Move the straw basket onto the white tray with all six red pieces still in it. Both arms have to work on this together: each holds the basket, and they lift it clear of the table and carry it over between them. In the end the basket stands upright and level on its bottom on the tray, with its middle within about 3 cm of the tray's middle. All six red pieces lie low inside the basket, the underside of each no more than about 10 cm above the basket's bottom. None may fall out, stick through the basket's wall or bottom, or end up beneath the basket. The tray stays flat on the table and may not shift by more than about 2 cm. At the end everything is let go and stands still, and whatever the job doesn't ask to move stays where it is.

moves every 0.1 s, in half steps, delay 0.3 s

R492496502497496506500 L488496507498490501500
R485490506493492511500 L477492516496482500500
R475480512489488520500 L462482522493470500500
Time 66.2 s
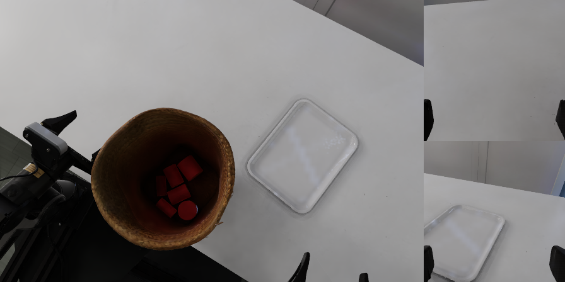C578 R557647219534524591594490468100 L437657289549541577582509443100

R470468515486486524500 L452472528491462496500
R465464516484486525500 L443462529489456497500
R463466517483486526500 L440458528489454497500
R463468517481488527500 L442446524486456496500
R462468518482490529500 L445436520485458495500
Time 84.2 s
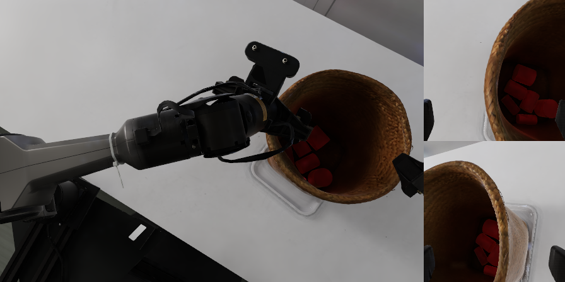C578 R584622259495574568581542460099 L529626290546580538581480445100

hold
hold
hold
hold
hold
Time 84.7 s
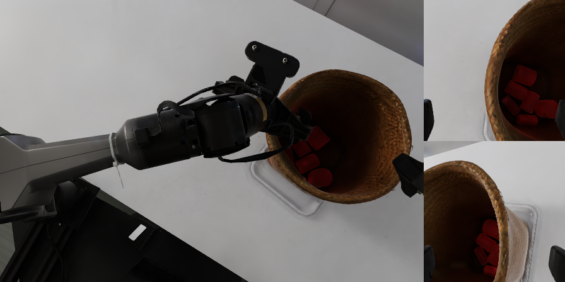C578 R584622258495574568581542459099 L529626290546580538581480445100

done
